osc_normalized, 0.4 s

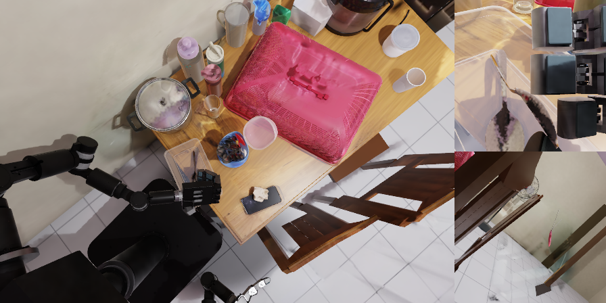R 342 -470 185, 93 -1 -36, 2 100 1, 114, tips -112 -40 144, -161 -174 131, -136 -195 131, -110 -215 123. L 435 27 45, 25 57 -78, 97 -21 16, 0, tips -108 77 121, -90 85 99, -55 88 99, -34 108 98. Camera 507 -60 1286, 8 8 -99, 69 -72 0

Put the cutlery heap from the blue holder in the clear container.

[0.000, 0.000, 0.000, 0.000, 0.000, 0.000, -1.00, 0.000, 0.000, 0.000, 0.000, 0.000, 0.000, 0.000, 0.000, 0.000, 0.000, 0.000, 0.000, -0.008, -0.009, -0.001, 0.003, -0.001, -0.013, 0.61, -0.009, -0.026, 0.025, -0.036, 0.059, 0.091, -0.075, 0.116, 0.111, -0.066, 0.108, 0.091]
